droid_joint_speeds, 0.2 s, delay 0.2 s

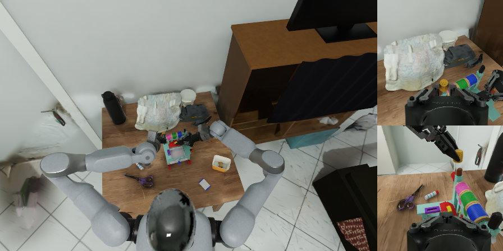R joints 19 54 -75 79 62 -4 -50, 512 35 195, -6 83 -56, 100 7 0, 0. L joints -46 -36 86 -126 -134 11 -58, 529 111 293, 73 -15 -67, -21 -98 -1, 20. Camera -81 -37 1403, 52 0 -86, 3 -100 2

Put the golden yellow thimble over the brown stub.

[0.00, 0.00, 0.00, 0.00, 0.00, 0.00, 0.00, 1.00, 0.03, 0.09, 0.04, 0.02, 0.11, 0.04, 0.14, 0.91]
